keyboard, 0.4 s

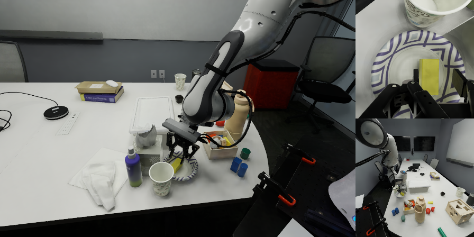R 18 539 488, -25 94 -23, -84 -10 54, 51. Camera 605, 2 57 82, 100 -4 0

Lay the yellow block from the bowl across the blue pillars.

> f35 s1 e2 x1
